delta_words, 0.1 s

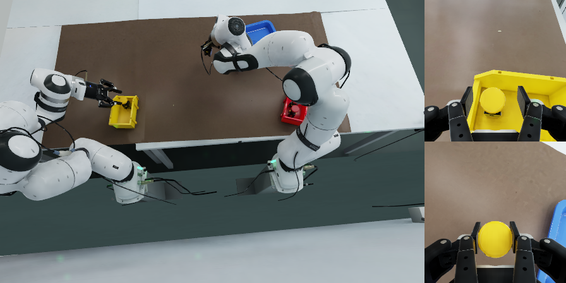R -30 996 842, -37 82 44, 77 0 64, 40. L -459 1025 553, 74 67 8, 11 -1 -99, 62. Camera 1138, 0 95 30, 100 0 0

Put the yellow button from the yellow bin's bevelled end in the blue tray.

R right 9 near 14 ccw 1 close 40 L right 3 down 5 away 4 tipaway 0 open 1
